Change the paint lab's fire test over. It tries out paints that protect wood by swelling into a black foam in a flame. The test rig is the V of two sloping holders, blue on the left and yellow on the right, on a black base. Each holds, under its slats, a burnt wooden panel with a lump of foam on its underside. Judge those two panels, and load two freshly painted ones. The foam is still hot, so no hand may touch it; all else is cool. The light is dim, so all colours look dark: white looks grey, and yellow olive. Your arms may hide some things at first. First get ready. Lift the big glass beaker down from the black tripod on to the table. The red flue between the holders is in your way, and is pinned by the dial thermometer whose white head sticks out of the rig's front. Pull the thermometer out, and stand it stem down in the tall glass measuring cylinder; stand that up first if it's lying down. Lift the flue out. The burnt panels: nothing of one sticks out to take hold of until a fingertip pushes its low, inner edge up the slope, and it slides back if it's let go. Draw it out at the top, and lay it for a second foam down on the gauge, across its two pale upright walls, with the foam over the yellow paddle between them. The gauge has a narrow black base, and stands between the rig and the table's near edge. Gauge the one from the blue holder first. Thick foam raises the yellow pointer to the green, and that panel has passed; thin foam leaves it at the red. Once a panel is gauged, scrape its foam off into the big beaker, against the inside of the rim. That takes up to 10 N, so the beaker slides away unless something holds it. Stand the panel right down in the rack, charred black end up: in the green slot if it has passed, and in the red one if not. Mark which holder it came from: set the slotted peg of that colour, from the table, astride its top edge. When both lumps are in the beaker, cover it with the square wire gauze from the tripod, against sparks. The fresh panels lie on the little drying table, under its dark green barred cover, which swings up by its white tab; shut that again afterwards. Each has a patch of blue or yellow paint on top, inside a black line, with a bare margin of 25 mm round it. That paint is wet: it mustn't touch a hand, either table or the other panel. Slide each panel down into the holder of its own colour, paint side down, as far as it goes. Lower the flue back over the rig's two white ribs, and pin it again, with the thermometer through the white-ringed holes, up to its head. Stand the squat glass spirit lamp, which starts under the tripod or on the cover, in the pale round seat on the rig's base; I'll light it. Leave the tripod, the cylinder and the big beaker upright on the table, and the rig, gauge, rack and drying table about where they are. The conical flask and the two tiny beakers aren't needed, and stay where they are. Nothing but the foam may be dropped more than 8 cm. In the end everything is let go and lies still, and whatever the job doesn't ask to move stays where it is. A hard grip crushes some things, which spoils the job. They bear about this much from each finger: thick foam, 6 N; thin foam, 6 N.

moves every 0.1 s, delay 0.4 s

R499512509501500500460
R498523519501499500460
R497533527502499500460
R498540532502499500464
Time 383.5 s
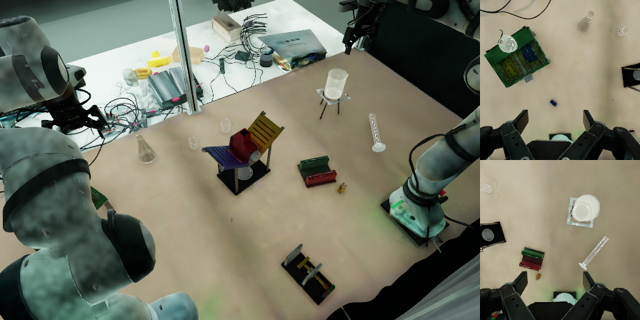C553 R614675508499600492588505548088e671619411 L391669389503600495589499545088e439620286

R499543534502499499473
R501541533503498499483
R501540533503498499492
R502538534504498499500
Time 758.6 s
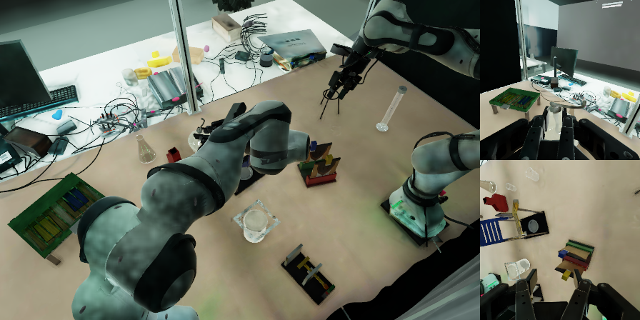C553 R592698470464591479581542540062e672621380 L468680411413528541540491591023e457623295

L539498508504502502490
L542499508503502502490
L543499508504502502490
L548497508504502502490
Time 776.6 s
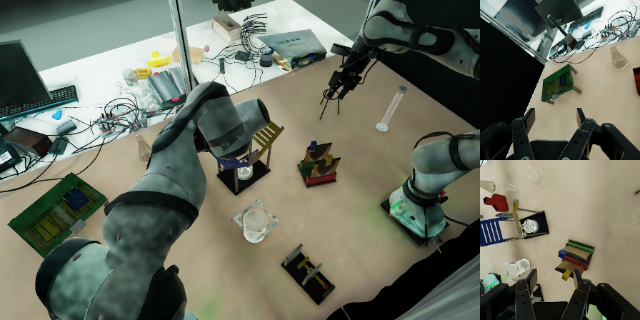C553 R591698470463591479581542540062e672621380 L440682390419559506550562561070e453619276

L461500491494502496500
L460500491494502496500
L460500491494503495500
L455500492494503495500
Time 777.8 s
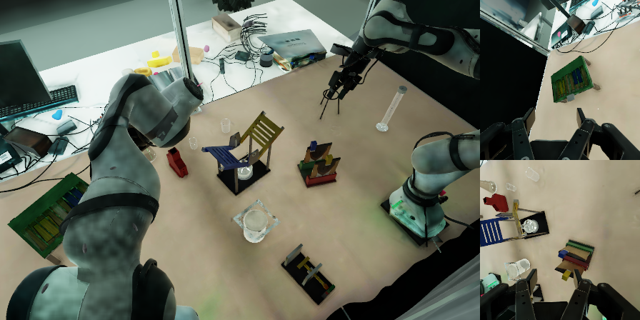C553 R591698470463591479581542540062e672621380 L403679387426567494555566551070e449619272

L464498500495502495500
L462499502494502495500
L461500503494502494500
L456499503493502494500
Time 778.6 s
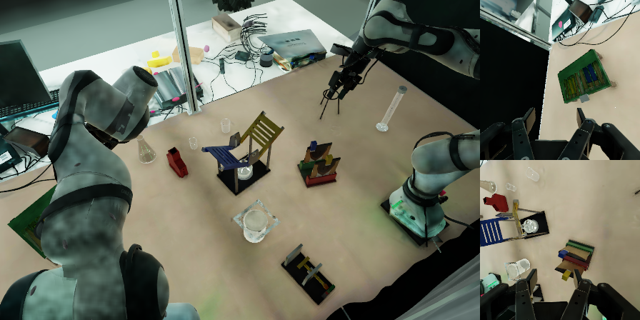C553 R591698470463591479581542540062e672621380 L380676384431571486560567544070e446619274

L463500504495502495500
L464504503495502495500
L467507503495503495500
L468508502495504495500
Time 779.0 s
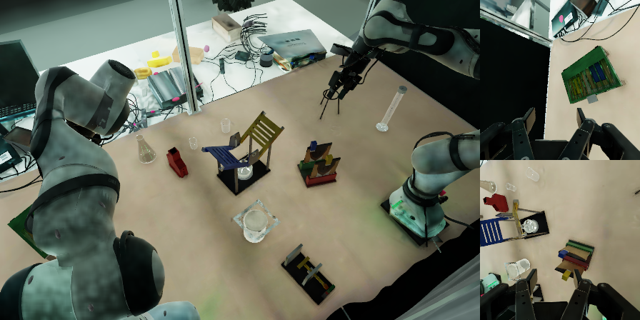C553 R591698470463591479581542540062e672621380 L368675383433572482562567541070e443619278

L472507502495504496500
L477509501496504496500
L483510501497504497500
L486511501498505497500
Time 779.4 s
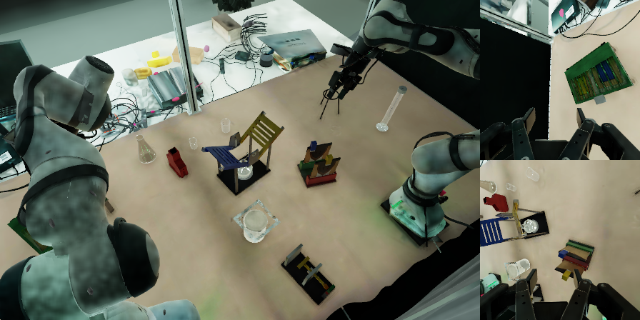C553 R591698470463591479581542540062e672621380 L358675383436573478564567538070e441619283

L488511500498505497500
L489511499498505498500
L490511498498504498500
L491512497498504498500
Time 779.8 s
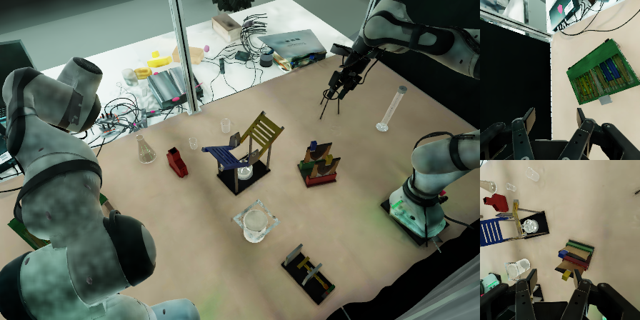C553 R591698470463591479581542540062e672621380 L352678382437574476566567534070e439620286

L491512496498504498500
L492510497499504498500
L494508497499504498500
L496507497499504498500
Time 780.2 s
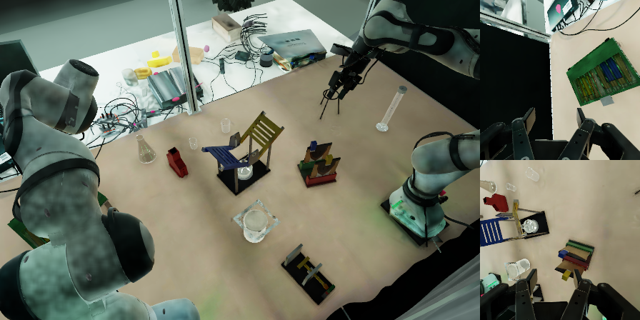C553 R591698470463591479581542540062e672621380 L349679382437574476567567533070e438620287

L497506497499504499500
L498506498499503499500
L498506497499503499500
L498505497
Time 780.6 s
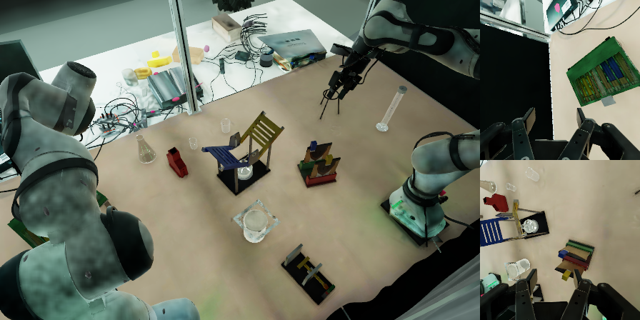C553 R591698470463591479581542540062e672621380 L348681382437574476567567531070e438620287

L498503497
L500500497
L501498498
L502497498
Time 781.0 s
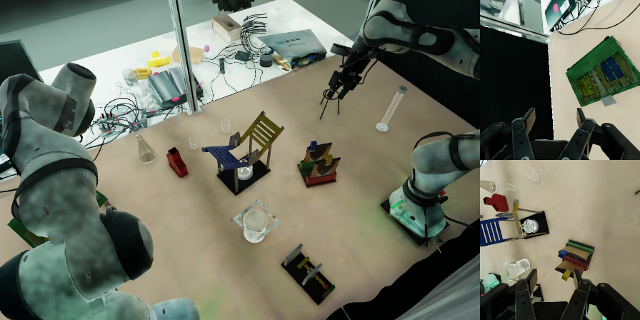C553 R591698470463591479581542540062e672621380 L347682382437574477568567530070e438620287

L502498499
L502499499
hold
hold
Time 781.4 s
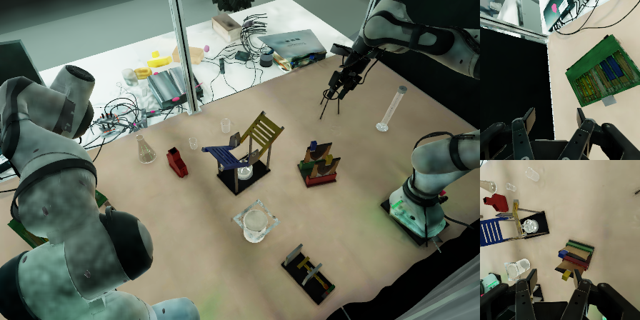C553 R591698470463591479581542540062e672621380 L346683382437575477569567529070e438620287

hold
hold
hold
L498514497500503500500
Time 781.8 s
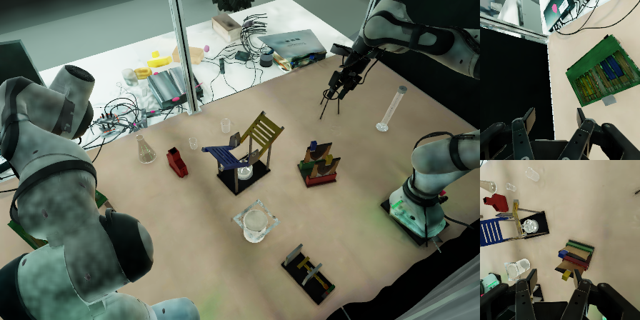C553 R591698470463591479581542540062e672621380 L347682381437575477569567529070e438620286

L496528493499506500500
L495532490498506500500
L496537485498507501500
L498538483499508502500
L501541482499510502500
L502530484500507502500
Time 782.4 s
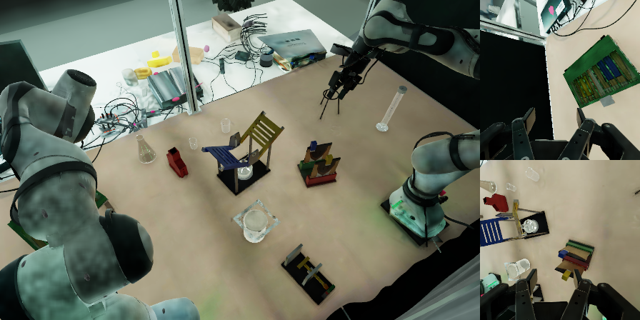C553 R591698470463591479581542540062e672621380 L347687381437575479570566527070e438620285

L503531484500507503500
L504532485501507503500
L504538484501508503500
L503531485501506503500
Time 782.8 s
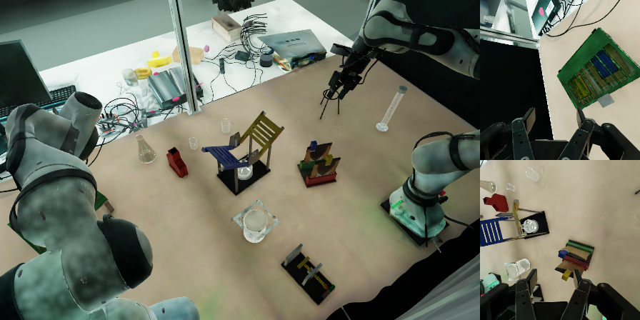C553 R591698470463591479581542540062e672621380 L347699378436575483573566519070e439619282

L502533485501506503500
L502534485501507503500
L503538485501508503500
L502530486501506502500
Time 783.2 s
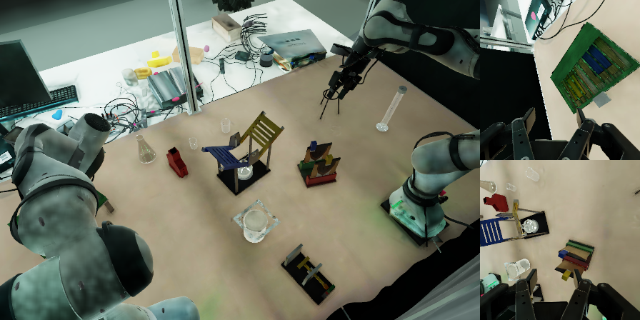C553 R591698470463591479581542540062e672621380 L349710375434574488573567512070e439619279

L502531486501506502500
L502532487502506502500
L502537486502507503500
L501531488501506502500
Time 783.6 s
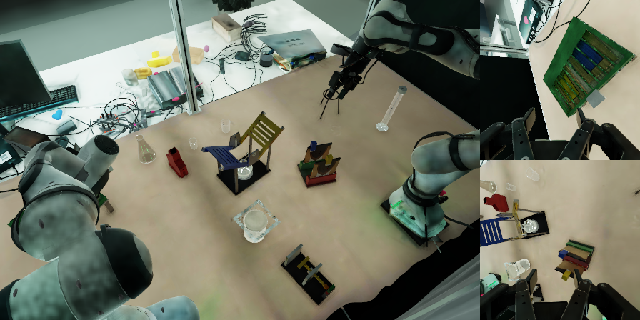C553 R591698470463591479581542540062e672621380 L351722372432573494573568506070e440619278

L500534489501506502500
L499537490501506502500
L499541490501507502500
L498537492500505501500
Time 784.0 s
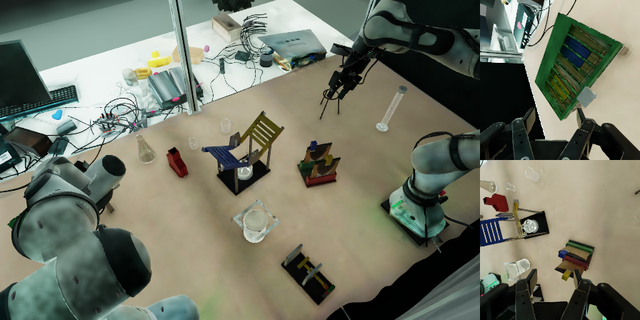C553 R591698470463591479581542540062e672621380 L354732368431573499573569500070e439619278

L497533493500505501500
L496528496500504501500
L495525497501504501500
L494522497
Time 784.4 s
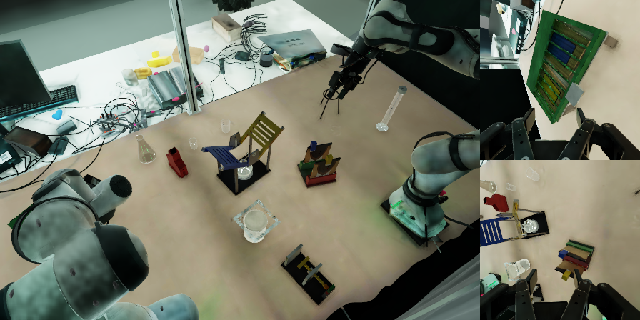C553 R591698470463591479581542540062e672621380 L356743364430572505571570495070e438619279

L493518498501502501500
L493515499
L492513500501501501500
L492512500
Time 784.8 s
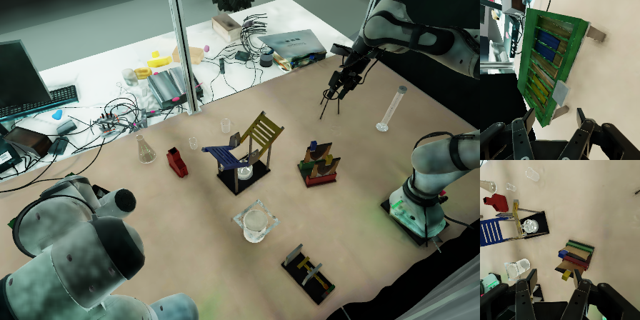C553 R591698470463591479581542540062e672621380 L358751362431571509571570490070e436620283

L492511500500501501500
L492511499
L492509500
L491507501
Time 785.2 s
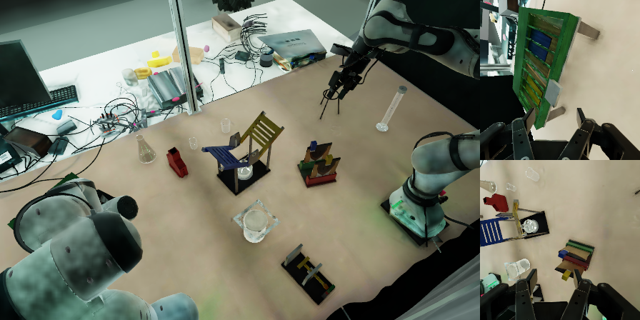C553 R591698470463591479581542540062e672621380 L358755361431571511570570489070e434620285

L491504502
L491502502
L490501502
L490501503
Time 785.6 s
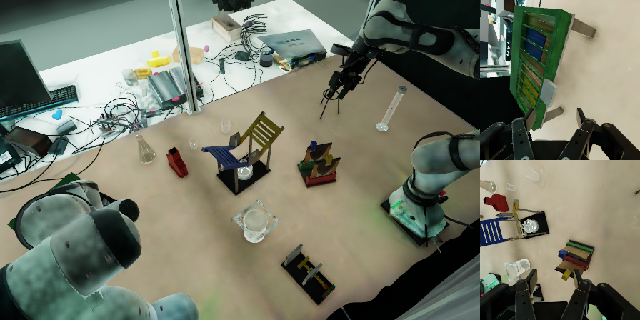C553 R591698470463591479581542540062e672621380 L359758360431571511570570487070e433621287

L491501503
L493501504
L495501504
L497501504
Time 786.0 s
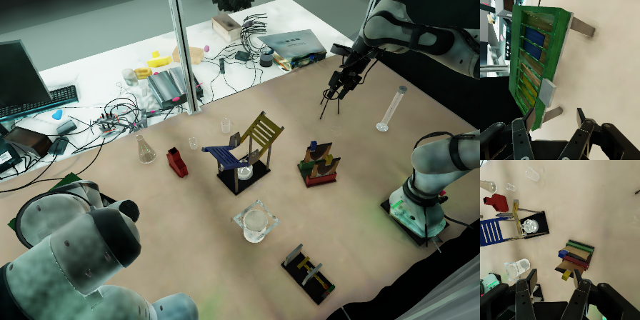C553 R591698470463591479581542540062e672621380 L359758360431571511570570487070e433621287

L499500502
hold
hold
hold
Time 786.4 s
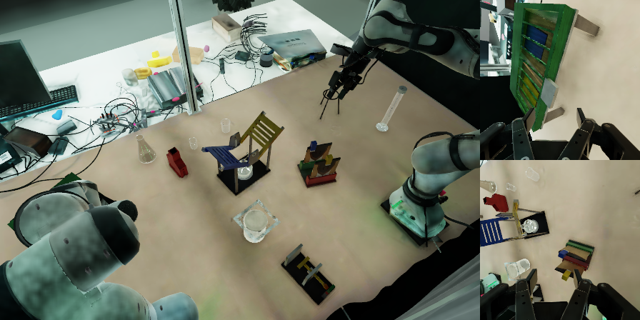C553 R591698470463591479581542540062e672621380 L357759360430571511570571488070e432621288

hold
L488504507501501500500
L476508513
L468509518
L465510521
L475509517
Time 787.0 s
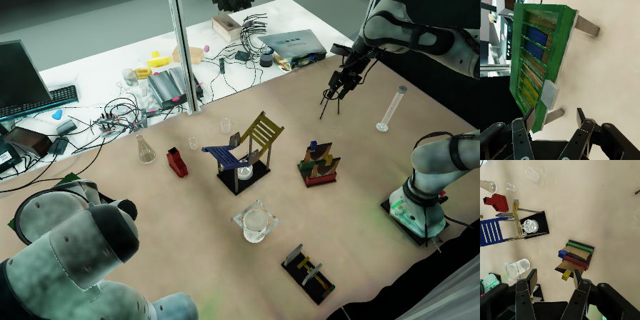C553 R591698470463591479581542540062e672621380 L356759361430571511570571488070e431622290

L485507512
L494505507
L498502504
L500501502
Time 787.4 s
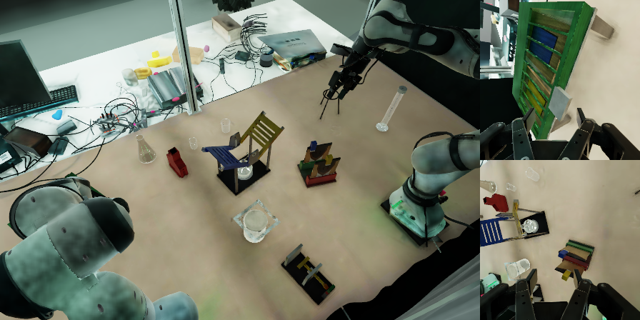C553 R591698470463591479581542540062e672621380 L349760365430570512569571489070e428623294

hold
L495482502
L489464503499501499500
L485448504499500498500
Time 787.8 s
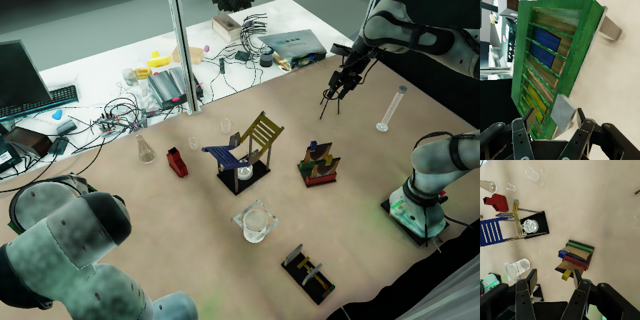C553 R591698470463591479581542540062e672621380 L346761367430571512570571489070e426625297

L482435504500500498500
L477425508500499499500
L474423509501499499500
L472426511
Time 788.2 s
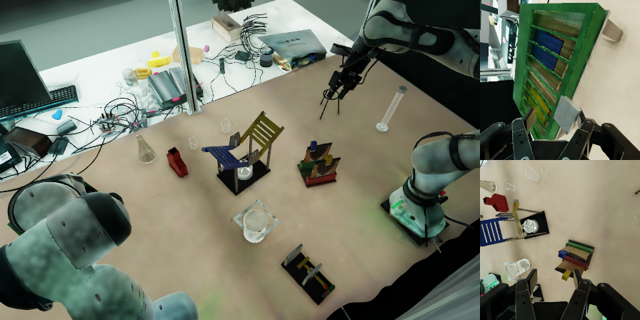C553 R591698470463591479581542540062e672621380 L345759368431572512571570487070e427624296

L471433512500500499500
L470442514
L470449514498500498500
L472458513497499497500
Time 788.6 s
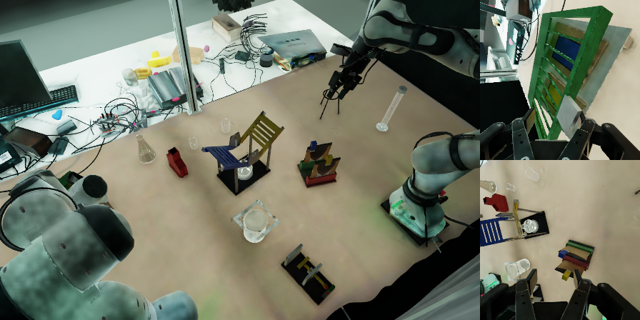C553 R591698470463591479581542540062e672621380 L340741371434574512573567487070e431621287

L473464513497499497500
L473471515496498497500
L473476517496498497500
L472480520496498497500
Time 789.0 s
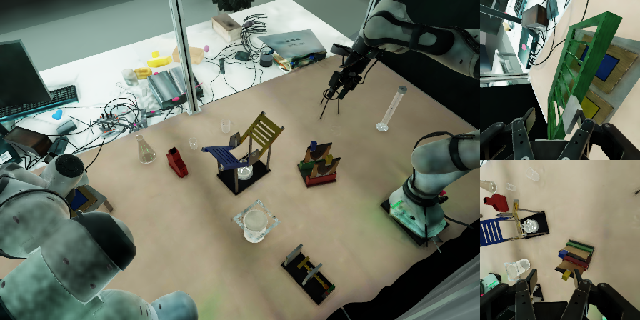C553 R591698470463591479581542540062e672621380 L331723377435575514574567488070e432620284

L472483523496499497500
L471485524496499497500
L470487525496499496500
L468489526497498496500
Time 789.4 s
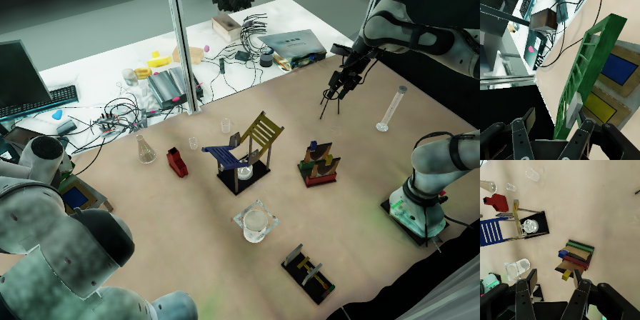C553 R591698470463591479581542540062e672621380 L323712382436576514575565488070e431621286

L466491526497498496500
L465493526497499496500
L464496527497499496500
L464499527497499496500
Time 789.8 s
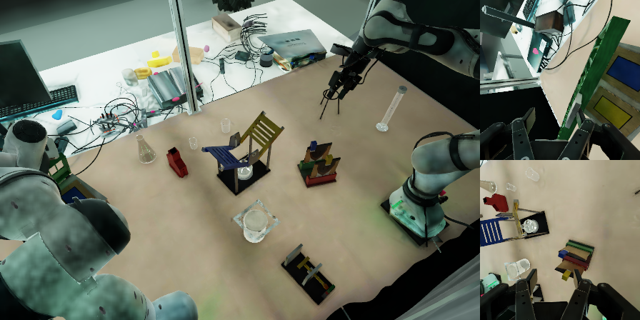C553 R591698470463591479581542540062e672621380 L314706389437577513576564487070e427623292

L464501527496499495500
L475504520497499495500
L477506520497499495500
L480507518497499495500
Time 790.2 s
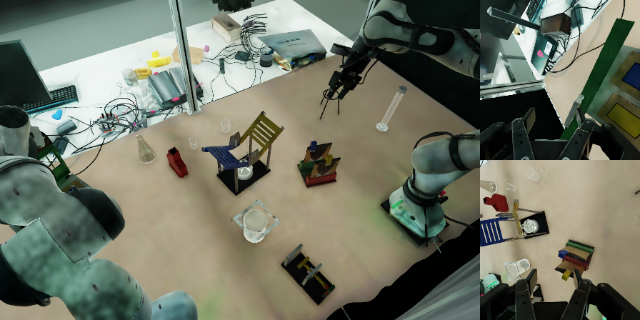C553 R591698470463591479581542540062e672621380 L304702396438578513577563487070e422627300

L482507517497499495500
L488507513498499495500
L490508512498499495500
L493508510498499495500
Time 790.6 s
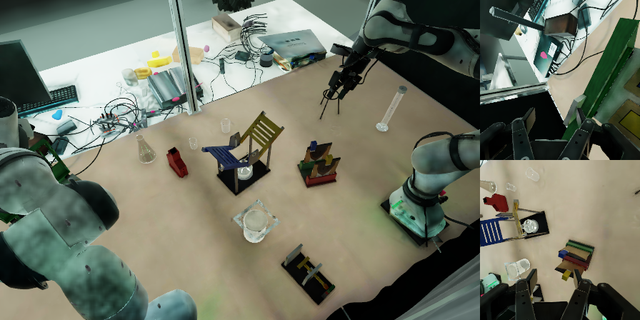C553 R591698470463591479581542540062e672621380 L294701402439578512577562487070e416632307

L494508509498499495500
L496508509498500495500
L497508508498500495500
L497508508498500495500
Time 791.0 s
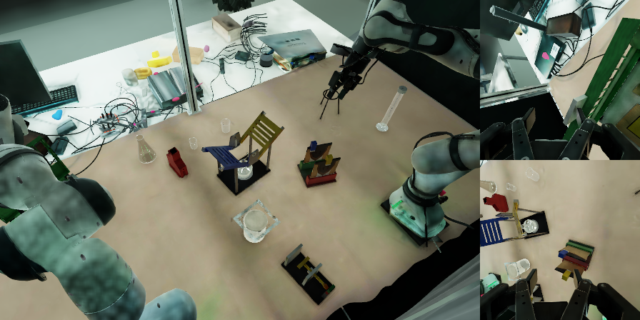C553 R591698470463591479581542540062e672621380 L289701405439579512578562487070e411637312

L498508507498499495500
L499508507499499495500
L502507505499499495500
L504507503499500495500
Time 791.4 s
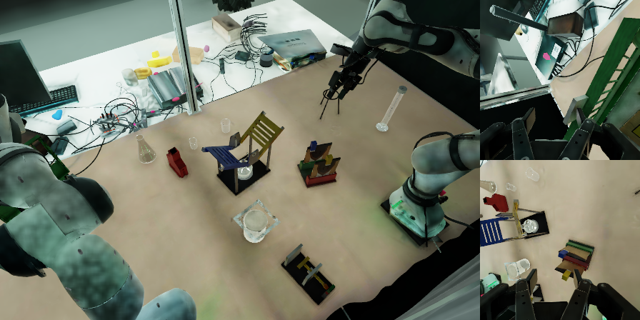C553 R591698470463591479581542540062e672621380 L286701407440579511578561486070e409640314

L506506502498500495500
L508506501498500494500
L509507501498500494500
L509507501499500495500
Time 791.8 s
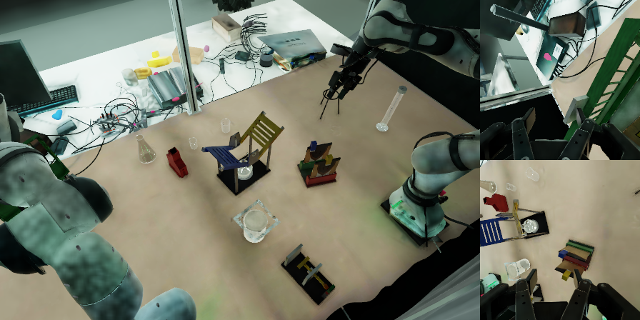C553 R591698470463591479581542540062e672621380 L283702409439579511578562487070e407642316

L507506501499500496500
L504504500
L502502499
hold
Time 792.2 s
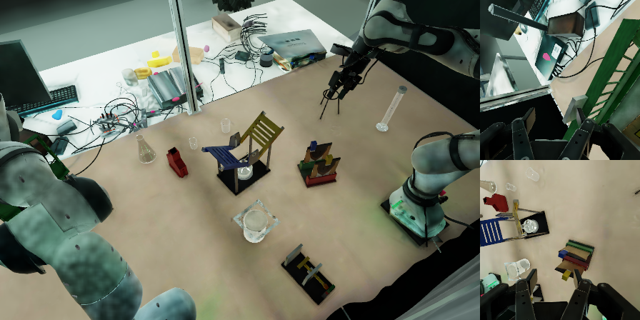C553 R591698470463591479581542540062e672621380 L284702409441580510579560486070e407643316

hold
hold
hold
hold
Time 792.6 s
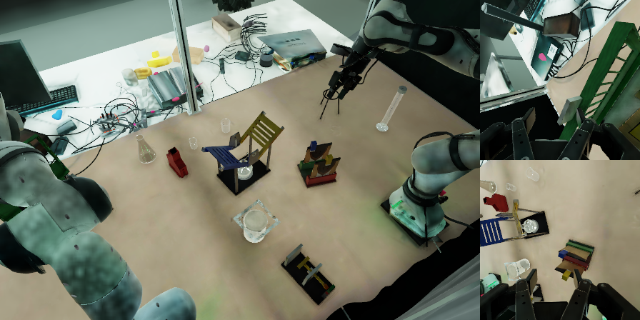C553 R591698470463591479581542540062e672621380 L285703409443582510581558486070e406643316

L498483502
L496466503
L493456505499503500500
L490454506498506501500
L486466507496513502500
L482478509494519502500
L482488509493522502500
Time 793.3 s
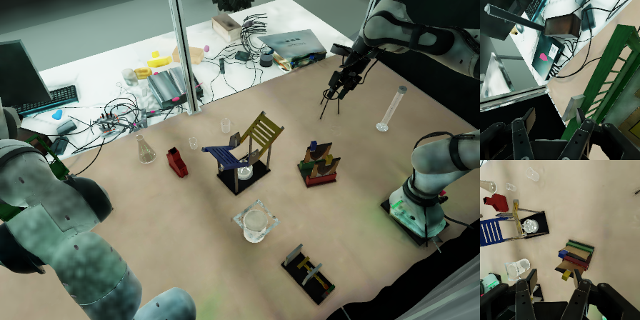C553 R591698470463591479581542540062e672621380 L285699409444582510581557485070e406643316

L482492509492524502500
L489493507492524503500
L497493506491525504500
L509494502491525504500
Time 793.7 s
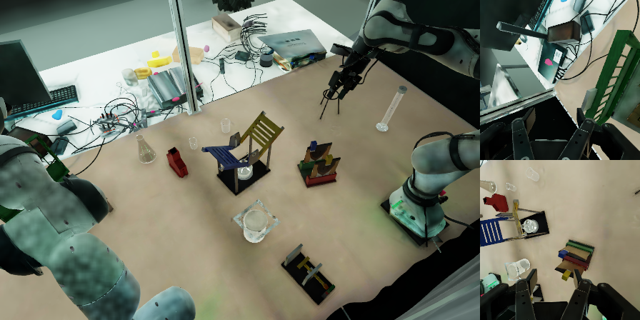C553 R591698470463591479581542540062e672621380 L282687411444582514577557472070e404644316

L518495500491525505500
L531496495491524506500
L542498489490524506500
L552501484489524506500
